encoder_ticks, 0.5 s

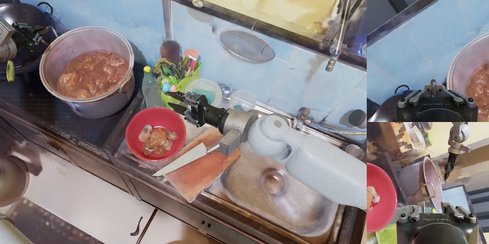R joints -17 58 -43 102 -18 -3 -16, 505 161 271, 42 87 -27, 38 10 92, 35. L joints 2 -26 41 -43 -39 0 36, 732 603 250, 83 -15 -54, -44 -76 -47, 8. Camera 81 74 1007, 44 5 -90, 12 -99 0
1858,2707,1561,3209,1846,2008,1861,35,2071,1757,2519,1557,1601,2052,2460,8

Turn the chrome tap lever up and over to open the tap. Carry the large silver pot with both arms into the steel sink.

1917,2831,1539,3056,1774,2107,1827,36,2071,1757,2519,1557,1602,2052,2460,0
